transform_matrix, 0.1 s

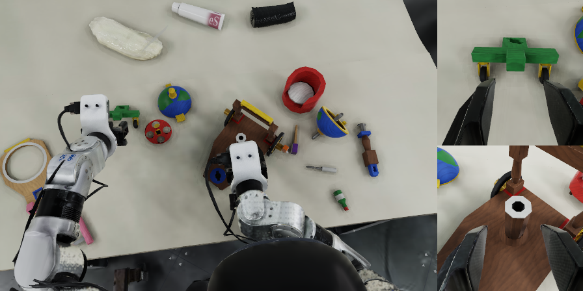R 325 -27 75, 90 -4 -43, 1 -99 11, 46. L 425 236 58, 72 -8 -69, -10 -100 1, 41. Camera 94 49 686, 37 -5 -93, -13 -99 0
right matrix: 0.428 0.008 0.904 0.325 0.101 -0.994 -0.038 -0.027 0.898 0.107 -0.426 0.075; gripper: 0.046
left matrix: 0.687 -0.098 0.720 0.425 -0.058 -0.995 -0.080 0.236 0.725 0.013 -0.689 0.058; gripper: 0.041

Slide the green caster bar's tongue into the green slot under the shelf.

right matrix: 0.422 0.007 0.907 0.329 0.099 -0.994 -0.038 -0.029 0.901 0.106 -0.420 0.073
left matrix: 0.690 -0.096 0.718 0.429 -0.056 -0.995 -0.079 0.237 0.722 0.014 -0.692 0.054; gripper: 0.043
